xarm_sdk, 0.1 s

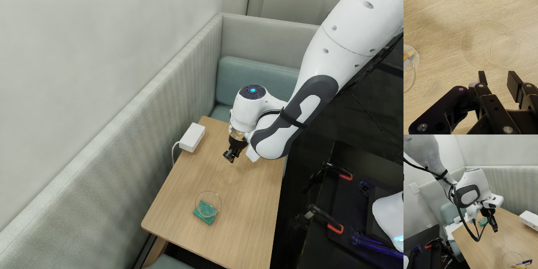R 506 14 127, -1 -6 -100, 19 98 -6, 32. Camera 392 491 801, 32 -57 -76, -84 -54 5
arm.set_servo_cartesian([506.1, 14.5, 126.9, -176.8, 0.3, 169.2])
arm.set_gripper_position(309)

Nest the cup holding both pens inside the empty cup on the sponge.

arm.set_servo_cartesian([505.9, -63.8, 128.5, -161.3, -0.4, 164.7])
arm.set_gripper_position(313)
